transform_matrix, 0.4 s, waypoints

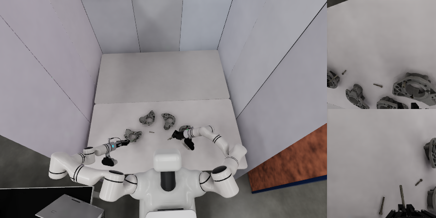R 372 -61 88, 20 60 -78, 49 63 61, 8. L 326 270 143, 47 -48 -74, 26 88 -40, 19. Camera -110 17 1386, 48 -1 -88, -3 -100 -1
right matrix: -0.849 0.490 0.199 0.372 0.502 0.627 0.597 -0.061 0.167 0.606 -0.777 0.088; gripper: 0.008
left matrix: -0.842 0.261 0.472 0.326 0.006 0.879 -0.477 0.270 -0.539 -0.398 -0.742 0.143; gripper: 0.019

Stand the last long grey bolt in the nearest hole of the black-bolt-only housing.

right matrix: -0.920 -0.131 0.370 0.432 0.086 0.853 0.514 -0.063 -0.383 0.505 -0.774 0.098; gripper: 0.000
left matrix: -0.842 0.261 0.471 0.325 0.006 0.879 -0.476 0.270 -0.539 -0.398 -0.742 0.143; gripper: 0.020
